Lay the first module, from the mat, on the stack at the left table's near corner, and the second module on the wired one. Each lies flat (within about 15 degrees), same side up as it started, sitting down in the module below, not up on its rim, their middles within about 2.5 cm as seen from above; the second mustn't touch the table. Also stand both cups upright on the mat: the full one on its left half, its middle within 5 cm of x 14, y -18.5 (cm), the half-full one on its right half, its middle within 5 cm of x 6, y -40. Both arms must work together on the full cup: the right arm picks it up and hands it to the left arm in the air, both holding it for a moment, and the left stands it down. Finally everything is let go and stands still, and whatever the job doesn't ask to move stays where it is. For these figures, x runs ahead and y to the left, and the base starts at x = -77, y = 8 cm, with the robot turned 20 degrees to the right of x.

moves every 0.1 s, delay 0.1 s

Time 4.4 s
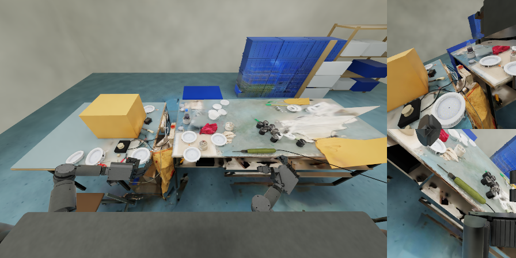C545 R613671337482571568402493481124e608633234 L404672346468545583594507533129e389629256 E500545

B520496498
B520496498
B520496498
B520496498
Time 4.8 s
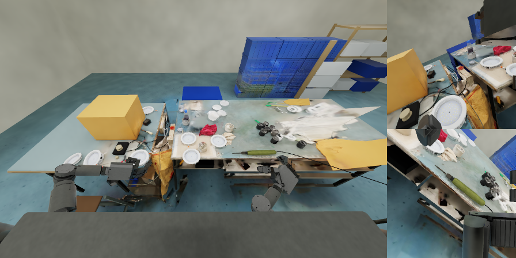C545 R613671337482571568402493481124e608633234 L404672346468545583594507533129e389629256 E500545

B519495498
B519495498
B519495499
B519496498
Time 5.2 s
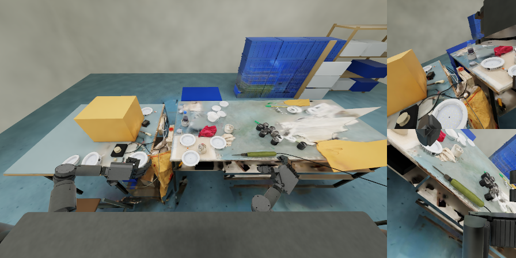C545 R613671337482571568402493481124e608633234 L404672346468545583594507533129e389629256 E500545

B520496498
B520496498
B520496498
B520495498
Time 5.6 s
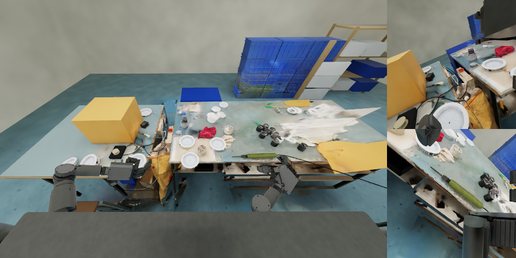C545 R613671337482571568402493481124e608633234 L404672346468545583594507533129e389629256 E500545

B520495498
B519495498
B519496498
B519496498
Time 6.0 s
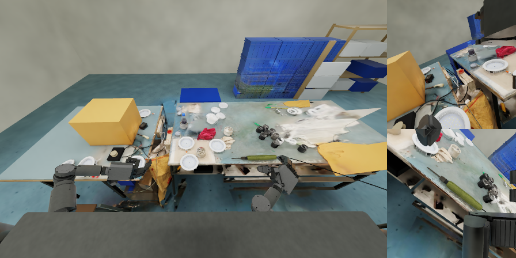C545 R613671337482571568402493481124e608633234 L404672346468545583594507533129e389629256 E500545

B520496498
B520496498
B520496499
B520496499
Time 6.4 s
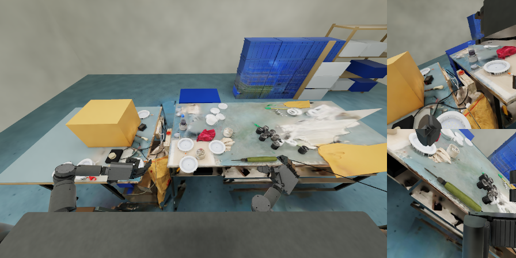C545 R613671337482571568402493481124e608633234 L404672346468545583594507533129e389629256 E500545

B520495498
B520495498
B520495498
B520496498
